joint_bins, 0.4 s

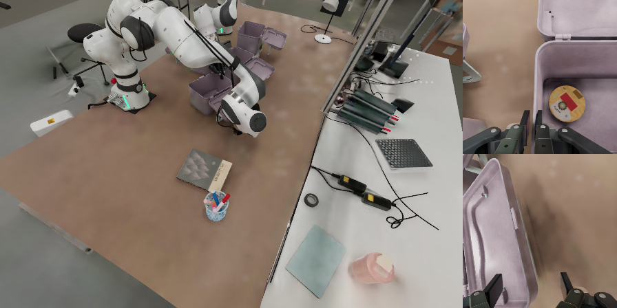R joints -12 47 8 -82 23 90 -61, 561 -452 88, -50 53 -69, 54 -43 -73, 73. L joints -57 48 -15 -79 51 134 -81, 370 -190 113, 48 -13 -87, -29 -96 -2, 11. Camera 855 -1161 849, -21 55 -81, 89 45 8

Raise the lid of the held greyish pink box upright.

130 126 128 121 129 133 128 196 128 128 128 128 126 128 129 1
